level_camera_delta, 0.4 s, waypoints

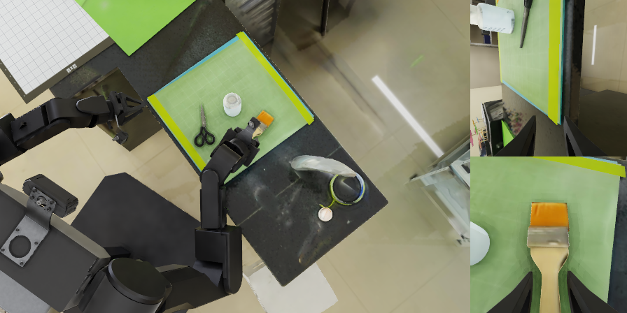R 38 1258 292, 39 76 52, 79 1 -61, 33. L -280 1246 377, 79 55 27, -45 82 -35, 27. Camera 1288, 0 98 18, 100 0 0

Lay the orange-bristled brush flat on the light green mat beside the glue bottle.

R498507507500501499483 L500500500500500500501
